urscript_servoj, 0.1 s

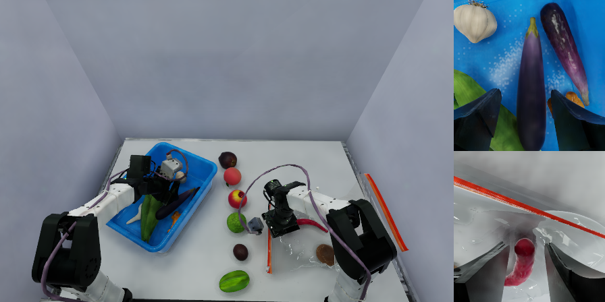R joints 25 104 63 -48 0 -87, 296 -209 21, 0 1 -100, 93 37 0, 40. L joints -4 95 59 -17 26 29, 392 223 89, 52 -47 -72, -66 -75 1, 59. Camera -81 -7 864, 66 2 -75, 2 -100 -1
servoj([0.4322, 1.8195, 1.1001, -0.8437, -0.0060, -1.5255]) # right
rq_move(145) # right
servoj([-0.0707, 1.6533, 1.0381, -0.2949, 0.4487, 0.5039]) # left
rq_move(91) # left

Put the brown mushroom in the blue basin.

servoj([0.4296, 1.8005, 1.1192, -0.8890, -0.0059, -1.5331]) # right
rq_move(143) # right
rq_move(89) # left
